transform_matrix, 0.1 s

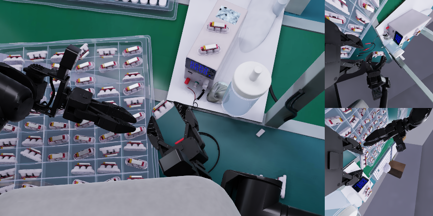R 385 8 141, 81 48 -34, 58 -73 35, 61. L 343 82 125, -12 -95 -28, -64 -14 75, 41. Camera 150 -26 891, 31 5 -95, 16 -99 0
right matrix: 0.078 0.583 0.809 0.385 0.478 -0.734 0.483 0.008 0.875 0.349 -0.336 0.141; gripper: 0.061
left matrix: 0.758 -0.640 -0.122 0.343 -0.274 -0.144 -0.951 0.082 0.591 0.755 -0.284 0.125; gripper: 0.041

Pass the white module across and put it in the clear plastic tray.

right matrix: -0.068 0.628 0.775 0.347 0.500 -0.651 0.571 0.017 0.864 0.426 -0.269 0.115; gripper: 0.050
left matrix: 0.773 -0.623 -0.120 0.347 -0.251 -0.126 -0.960 0.076 0.583 0.772 -0.254 0.125; gripper: 0.042
